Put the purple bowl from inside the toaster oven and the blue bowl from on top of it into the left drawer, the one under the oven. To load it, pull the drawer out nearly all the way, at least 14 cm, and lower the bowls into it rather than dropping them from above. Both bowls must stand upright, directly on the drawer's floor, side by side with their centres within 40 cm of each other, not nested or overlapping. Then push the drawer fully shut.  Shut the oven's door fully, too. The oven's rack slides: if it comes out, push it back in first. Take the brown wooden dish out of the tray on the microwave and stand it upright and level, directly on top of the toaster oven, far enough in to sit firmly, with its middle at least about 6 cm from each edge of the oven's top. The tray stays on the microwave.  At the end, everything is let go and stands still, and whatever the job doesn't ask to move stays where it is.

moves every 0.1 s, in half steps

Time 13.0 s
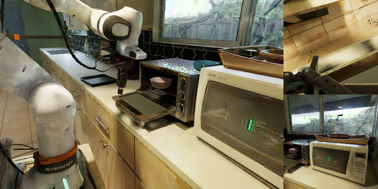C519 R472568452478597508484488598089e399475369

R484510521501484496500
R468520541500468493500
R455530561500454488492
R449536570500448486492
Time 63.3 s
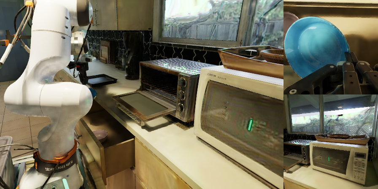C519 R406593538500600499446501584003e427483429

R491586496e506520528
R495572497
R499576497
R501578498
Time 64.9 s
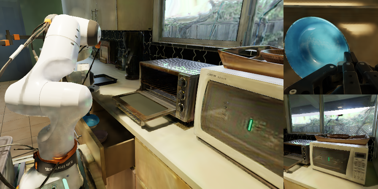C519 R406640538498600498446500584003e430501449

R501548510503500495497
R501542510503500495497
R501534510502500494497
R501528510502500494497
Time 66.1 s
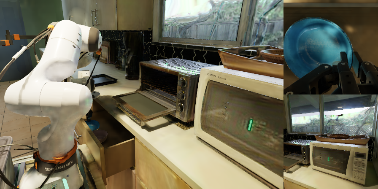C519 R406651538498600499447500585019e429508453

R503510507502500494515
R503504507502500494506
R501500506
hold
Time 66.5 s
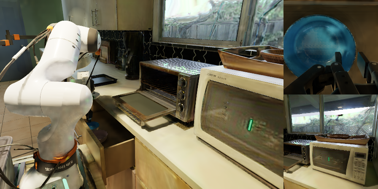C519 R406651539500600499447501585030e428509453

hold
hold
hold
hold
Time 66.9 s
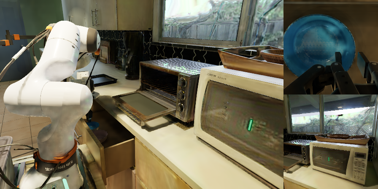C519 R407651539501600499447501585030e427508453

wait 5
R498452499
R498402499
R498356496
R499324487498498499500
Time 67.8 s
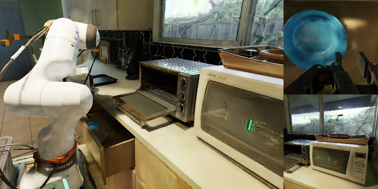C519 R406641542501600502447499585030e427504450

R501362477
R498364460498492496500
R494366448499488494500
R476386431502482487493
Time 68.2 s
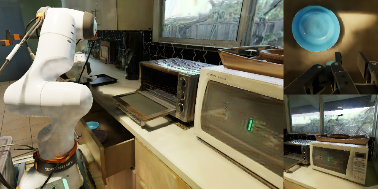C519 R406621542504600504445499583029e426493442

R463402418504476479493
R461428414504476476495
R452460406504476472492
R452480406506478468492
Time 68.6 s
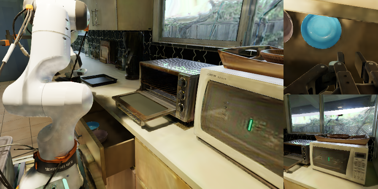C519 R397612534515598510435502576019e422485433

R457492412505480470492
R454494413508480469492
R456494414508478469492
R463492421508480469494
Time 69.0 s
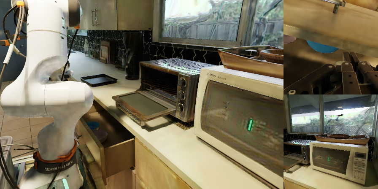C519 R388613524528595517427509568006e417483428

R468504421508478467495
R471516424508476462495
R485516440507482471500
R497538453504482472500
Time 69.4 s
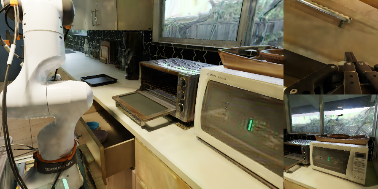C519 R381616515539588525422518560001e411483426

R512558467503482471500
R519574474501482469500
R534584484498478467499
R547584495496476466499
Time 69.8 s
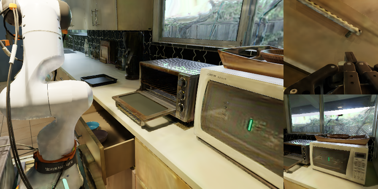C519 R384626511548582531419528551001e407486430

R541560503496482473499
R554538516495482475499
R562518529494482477499
R579506533490478475499
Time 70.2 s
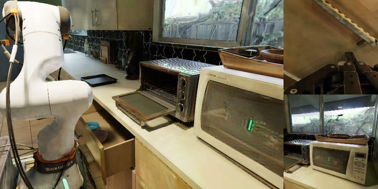C519 R391633513554577535418537544001e405490434

R591504533486476474499
R606504536484476473499
R618506535481476471499
R627506533478476471499
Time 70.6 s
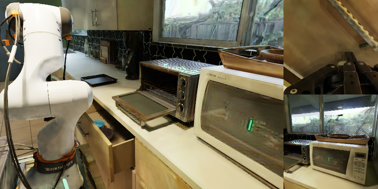C519 R401633518557572539418548531001e406491436

R624508526477478473499
R624510522477478473499
R619512519478478476499
R610512515479478477499
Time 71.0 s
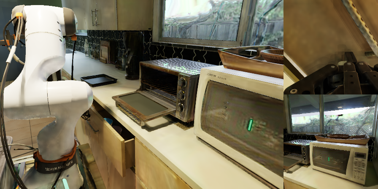C519 R416634523561568541422559519001e409493438

R584512507480484482499
R573512502481486485499
R559510501484488487499
R550508504485488490499
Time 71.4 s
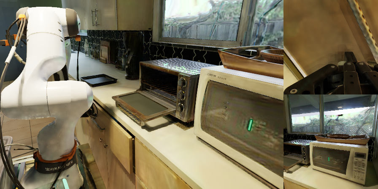C519 R425634525564565541426566511001e411493440

R547508502487488491499
R545510501487490491499
R545510501487492491499
R544510498488494492499
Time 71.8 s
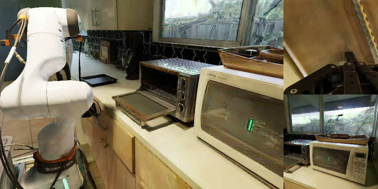C519 R428635527564564543427569506001e412494440

R543510500487494494499
R543510500487494494499
R542510499487494494499
R537510498489496495499
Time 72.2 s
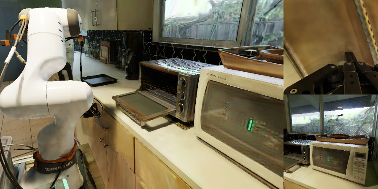C519 R431635527564564543429570503001e413494441

R533510498491498496499
R527508496492500497499
R524508497492500497499
R522508495492500497499
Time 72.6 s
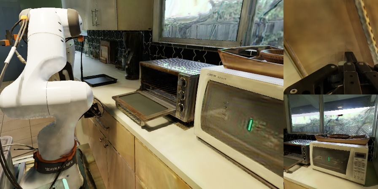C519 R432635527564563543429570502001e413494441

R522508495492500497499
R522508495494500498499
R522508495494500498499
R522508495494500498499
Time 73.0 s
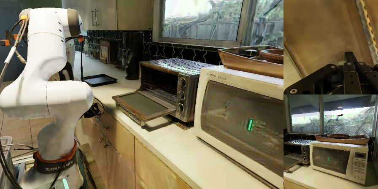C519 R432635527564564543429571501001e413494441

R522508495
R521508497
R521506497
R521506497
R521506497
R506496473
R492488450
R477476425495500497499
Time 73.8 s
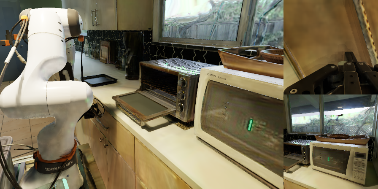C519 R432636525564564542430571500001e413494440

R473472432
R483434417495494489499
R500404402490490482499
R521380387485482476499
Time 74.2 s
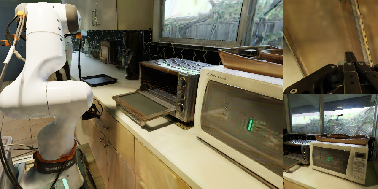C519 R432631516566562542434575494001e414489435

R518396407487486480499
R528388403485484478499
R537384400483480475499
R545374391481476471499
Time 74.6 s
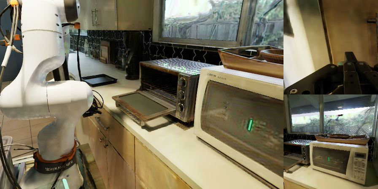C519 R437619506570558542443581483001e418479422

R558384409484478473499
R568398430488480478499
R562424452493486486499
R570448481496490492499
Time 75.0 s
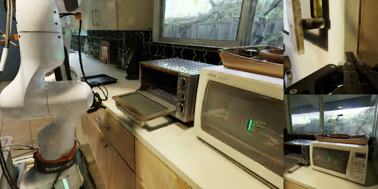C519 R447607498572553544454585474001e424473409

R573466505498494496499
R552480508
R547488516
R545488527
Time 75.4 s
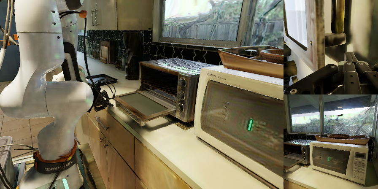C519 R458604499573552545456586473001e427472406

R528472526
R515458517
R497444508
R486430500
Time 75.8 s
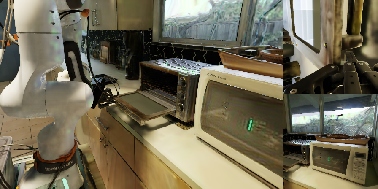C519 R462601502573552545456585472001e429472404

R491400499
R497372498
R511352505
R523344508
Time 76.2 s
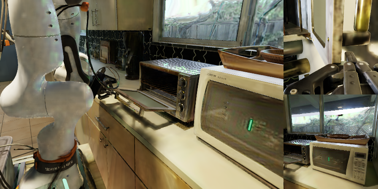C519 R463586505573552545456586472001e431470393

R539350516
R550360523
R560378532
R569390541
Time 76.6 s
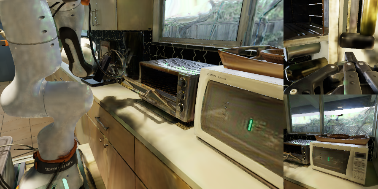C519 R472567509573551545456586473001e435469382

R571414544
R567434544
R556452542
R533472534
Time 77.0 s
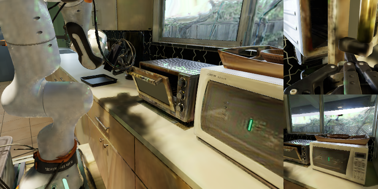C519 R484556515573551545457586473001e436469381

R524486533
R517496533
R517498533
R516498530
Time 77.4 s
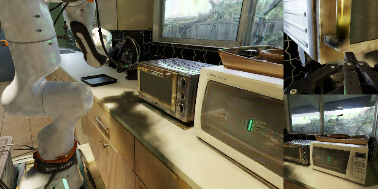C519 R489554518573551545457586473001e436469383

R511498527
R506500523
R503500521
R503500521
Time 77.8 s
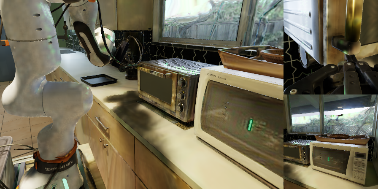C519 R493554520573551545457586473001e436469386

R503498521
R501498520
R495500516
R490502512
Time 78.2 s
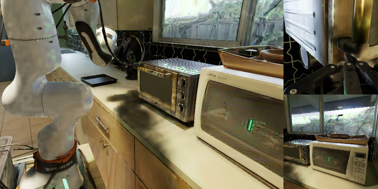C519 R495553521573551545457586473001e436469388

R486502510
R486502510
R487502508
R488500507
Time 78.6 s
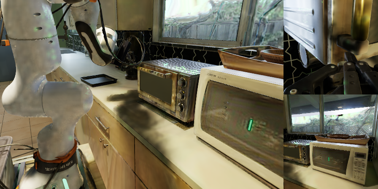C519 R494553522572552545456585472001e436469388

R492500504
R493500503
R496500502
hold
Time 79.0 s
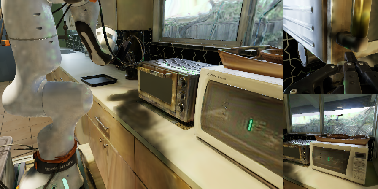C519 R493553523571553546455585472001e436469388

hold
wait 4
R488456490
R473414480
R490386450500508500499
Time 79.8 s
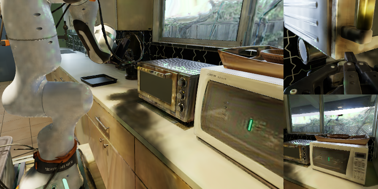C519 R491548523571554545454584472001e436469386

R511374421500514500499
R538400403501518503514
R554432396499518504505
R561462396498520506500
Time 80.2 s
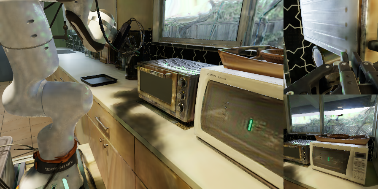C519 R496532514574554540451584476009e436470374

R545486417497516505494
R544490421497516505500
R547488421497516505500
R557484413497518505500
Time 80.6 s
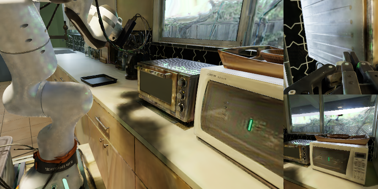C519 R504530505575556534447583480006e436471368

R544486426497514505514
R543484423498516506507
R546484420498516506500
R554482414498518506500
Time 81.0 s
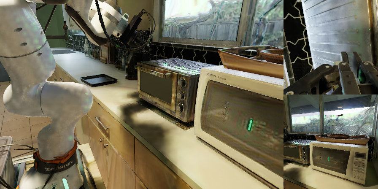C519 R512526497576558528444581484013e436472364

R543486428498514506500
R544484426498516506500
R547482425498518506500
R555478419498520506500
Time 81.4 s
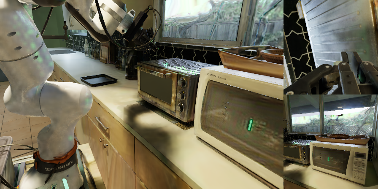C519 R519524488577560522441580488013e436473360

R546482434497514505500
R547480433497516505507
R549480429498516506507e490506479
R557478420497520508505
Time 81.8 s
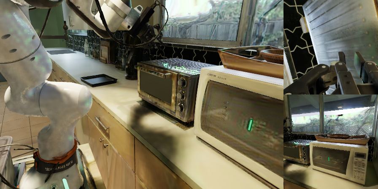C519 R527520479577562516438578492020e435473357

R546482434498516506500
R547480433497516505500
R548480431498516506500
R558478423497520508500
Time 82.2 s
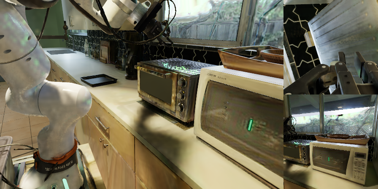C519 R535517471576564510436577497020e434473357

R545484436498516506500
R546482434498516506508
R548482431497518508508
R556478422497520508506
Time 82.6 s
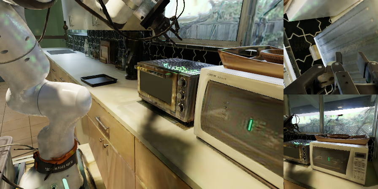C519 R542514462575566504434575502029e434474356

R545484439497516505500
R548484438497516505500
R550484435496518507500
R560482427496520509500
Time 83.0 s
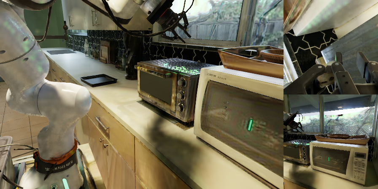C519 R549510454573568499432573507028e434474356

R548486441496518507500
R553486441496518507506e501492527
R555486438496520507506
R563482429495522508505
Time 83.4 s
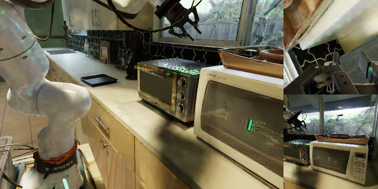C519 R557507445571570493431571513035e434473358

R552488443496518507500
R553488441495518508500
R555490438496520509500
R564488427495522511500
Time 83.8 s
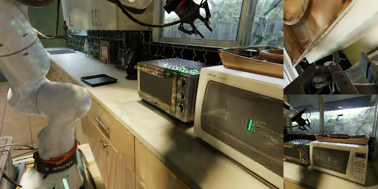C519 R565505437568572488430569518035e435472361

R553490441495518508500
R554494440496518509505
R556498436496520509505
R564500427497522512500
